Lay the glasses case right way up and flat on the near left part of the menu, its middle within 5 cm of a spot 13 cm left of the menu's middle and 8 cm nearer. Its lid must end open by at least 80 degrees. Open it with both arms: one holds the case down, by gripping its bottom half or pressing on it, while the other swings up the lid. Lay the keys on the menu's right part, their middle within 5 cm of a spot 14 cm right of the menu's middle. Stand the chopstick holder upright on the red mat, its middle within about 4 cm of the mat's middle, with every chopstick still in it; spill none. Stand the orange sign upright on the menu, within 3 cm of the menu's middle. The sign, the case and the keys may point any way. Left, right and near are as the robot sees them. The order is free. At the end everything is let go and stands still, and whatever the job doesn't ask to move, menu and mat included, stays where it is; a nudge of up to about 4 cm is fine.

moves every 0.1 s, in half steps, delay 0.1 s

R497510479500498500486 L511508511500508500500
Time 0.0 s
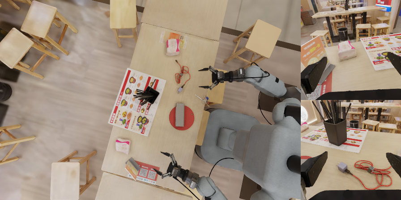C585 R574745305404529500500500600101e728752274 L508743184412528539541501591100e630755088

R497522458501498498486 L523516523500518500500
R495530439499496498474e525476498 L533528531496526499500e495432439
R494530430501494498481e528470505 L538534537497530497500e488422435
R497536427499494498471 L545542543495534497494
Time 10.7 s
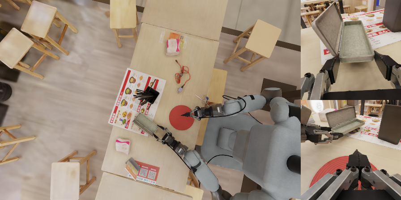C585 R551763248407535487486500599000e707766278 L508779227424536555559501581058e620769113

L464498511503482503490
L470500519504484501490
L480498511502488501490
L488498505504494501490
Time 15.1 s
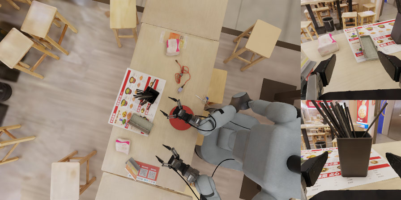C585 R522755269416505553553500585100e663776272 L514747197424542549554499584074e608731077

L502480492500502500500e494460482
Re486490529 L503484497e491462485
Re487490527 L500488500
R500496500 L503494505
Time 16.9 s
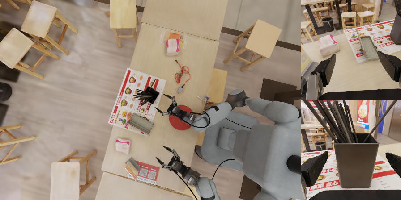C585 R513756274415505553553500585100e655774277 L514745195424542550555499584074e607725074

R483500510
R485502509
R485502509
R487502511
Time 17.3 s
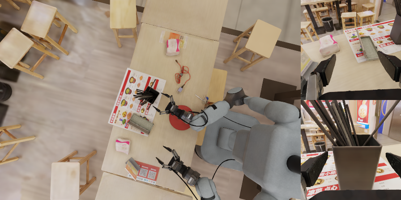C585 R509756276415505553553500585100e652772279 L514745195424542550555499584074e607725074

R487500511
R490500508e484490514
R495500505e488492513
hold
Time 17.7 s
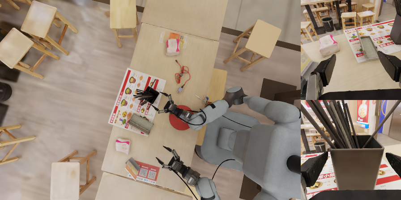C585 R507755278416505553553500585100e650771280 L514745195424542550555499584074e607725074

hold
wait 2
R480502511
R460502525
R454498533
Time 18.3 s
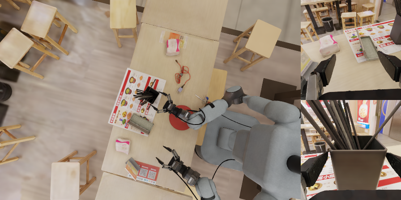C585 R504756279415505553553500585100e648770281 L514745195424542550555499584073e607725074

R458498532
R472500520
R489500510500502500470
R498500501500502500470
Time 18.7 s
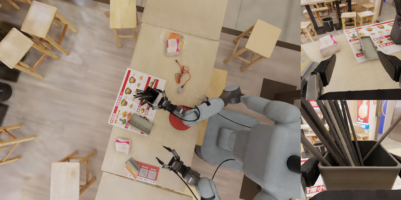C585 R498756283416505553553500585096e644769282 L514745195424542550555499584073e607725074

R499498502500500500478
R499500502500500500482
R499500502500500500482
R499498502500500500481
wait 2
R500482500
R500464500
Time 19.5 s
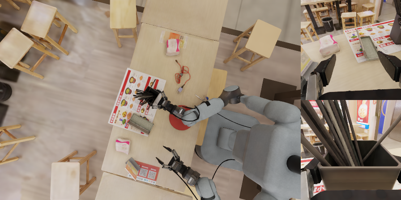C585 R498756283416506554554499584089e643769282 L514745195424542550555499584073e607725074

R500450500
R499440502e482486514
R499458502e486488513
R499476498
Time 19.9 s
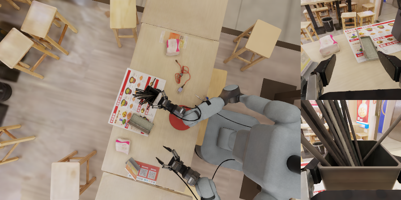C585 R498749284416506554554499584089e642768283 L514745195424542550555499584073e607725074

R499492496
R501492498
R501492498
R501492498
R501494498
R501494498
R500496500
hold
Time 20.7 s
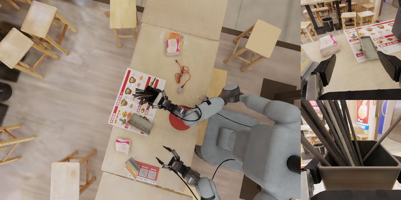C585 R498748283416506554554500584089e641767284 L514745195424542550555499584073e607725074

hold
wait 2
R516500488500492500490
R531500475500484500490
R547504463498478499490
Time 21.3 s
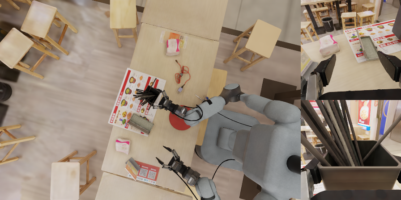C585 R500747282414505551551500586089e644767286 L514745195424542550555499584073e607725074

R555502457498474499490
R557500455498472499490
R557500455500472500490
R557500457500472500490
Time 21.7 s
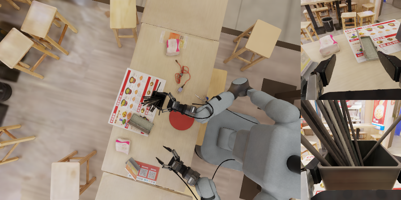C585 R510747274406505534534500594089e658765295 L514745195424542550555499584073e607725074

R559502458498474499490e575480536
R558500460498474499490e572478532
R558500460498474499490
R557500463500474500490
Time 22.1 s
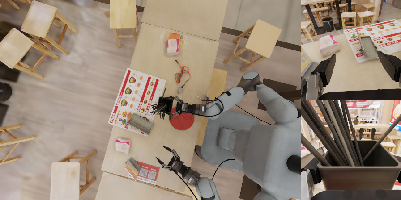C585 R523747264401505512512500599089e673758305 L514745195424542550555499584073e607725074

R556500459500474500490
R556500461500474500490
R558500460498474499490
R558502461499474498490
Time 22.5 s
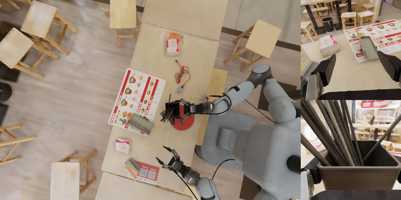C585 R533747256400505494494500600089e683750313 L514745195424542550555499584073e607725074

R556502459501474498490e547448527
R556500461500474500490e543448524
R555500463498474499490
R552510466498476499490
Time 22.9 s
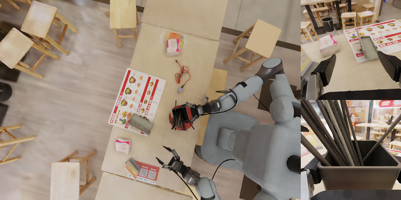C585 R546747246404505472472500596089e692737320 L514745195424542550555499584073e607725074

R548516467500478500490
R527534482501488498490
R509546498
R501542502
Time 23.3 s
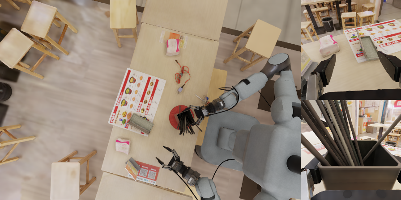C585 R552751242407505463463499593089e695731322 L514745195424542550555499584073e607725074

R501530502
R502516501498500499514
R500510500498500499513e506510491
R500508500499500498510
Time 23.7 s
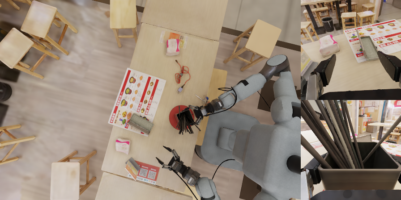C585 R552754241407504462462500593097e695733321 L514745195424542550555499584073e607725074

R501512504
R520510511
R539510518
R550512522
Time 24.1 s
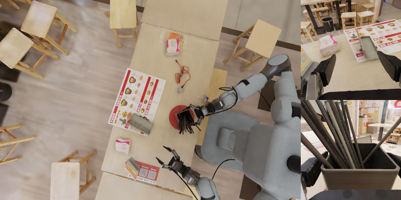C585 R556754243407504462462500593100e697728323 L514745195424542550555499584073e607725074

R556512523
R560510524
R558510524
R536512514
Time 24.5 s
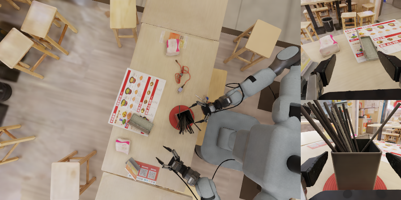C585 R566753247407503463463500593100e698713328 L514745195424542550555499584073e607725074

R528494510501500496485
R533468515501500498485e454388527
R530462510501500496460
R523466506501500496460
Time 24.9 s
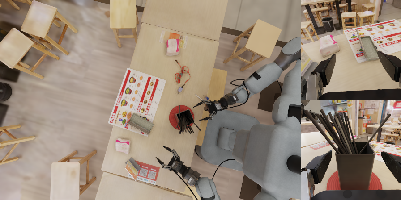C585 R572748250407504463463500593083e693695332 L514745195424542550555499584073e607725074

R512482501499500496460e453434506
R504504501501500496472e470472503
R502512501501500496484
R501510504501502498493
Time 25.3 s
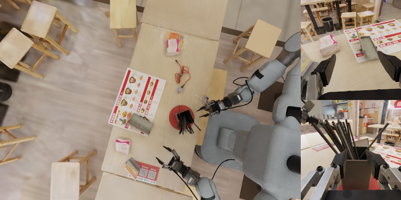C585 R574743250408504462462500593035e685683334 L514745195424542550555499584073e607725074

R500510506
R501510504
R499508504
R499504504
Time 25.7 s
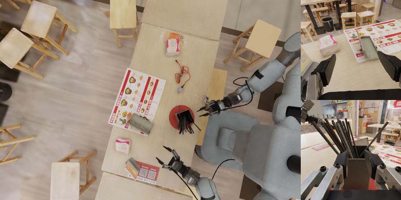C585 R574744250407505463463500593031e685683334 L514745195424542550555499584073e607725074

hold
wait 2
R501502498502498499500e496494499
R503506490506490500500e490486499
R503512480514482502500e484478500
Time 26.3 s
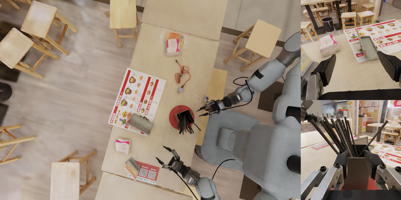C585 R574745250408506461461499592031e684682334 L514745195424542550555499584073e607725074

R504520478522474502500e475470500
R509530473529466501500e470460496
R512538478535460501500e464452495
R519550482540454498500e457446491
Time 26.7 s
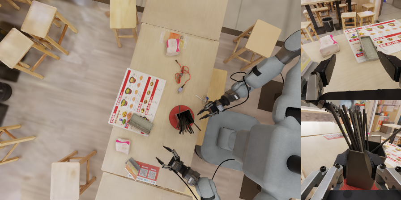C585 R577750244418513444442484580031e679675333 L514745195424542550555499584073e607725074

R523558492543452495500e452442487
R526564505545448493500e446442484
R530564520548446492500e444440479
R529564539550448490500e441440474
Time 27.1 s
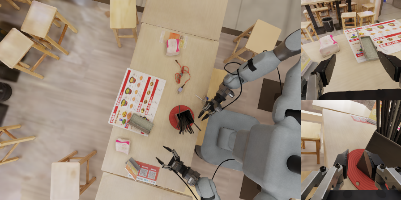C585 R583762242445537425417468545031e669663330 L514745195424542550555499584073e607725074

R528560551551450489500e439442472
R522552564550450484500e438446467
R517538575550452484500e437450463
R505524582547458486500e442454462
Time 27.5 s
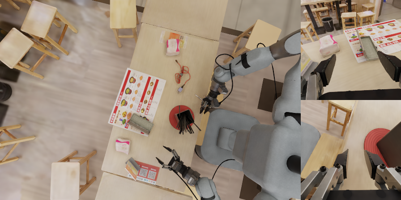C585 R591775253480568430405470498031e656652324 L514745195424542550555499584073e607725074

R501514581545462485500e446460461
R494502577541466486500e448464461
R490492570537472487500e454470463
R488488561532476490500e463476467
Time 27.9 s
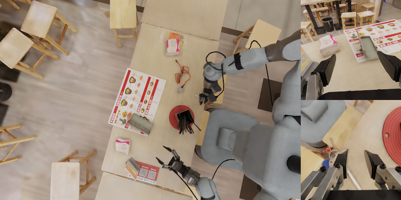C585 R592777271508589456408490463031e644643316 L514745195424542550555499584073e607725074

R488484546525482492500e470482473
R489486534518488494500e478486480
R493492519511492497500e487494488
R498498508e493498496
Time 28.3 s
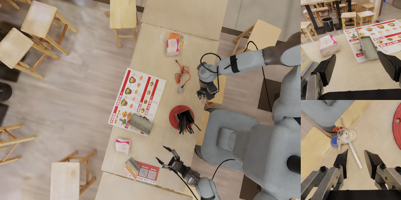C585 R591774278515594469412499453031e640640311 L514745195424542550555499584073e607725074

hold
hold
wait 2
R505518497
R510534494
